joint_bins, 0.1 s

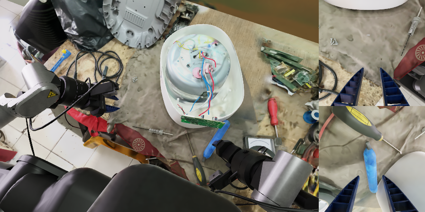R joints -54 -85 55 -146 115 -65 9, 291 -161 79, 25 25 -93, 28 91 32, 48. L joints 14 70 13 -129 -94 -65 -58, 300 259 61, 30 -47 -83, -82 -57 2, 34. Camera 134 4 769, 30 13 -95, 39 -92 0

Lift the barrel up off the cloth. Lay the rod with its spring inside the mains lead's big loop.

131 131 125 128 129 126 127 124 107 127 106 120 120 125 120 85
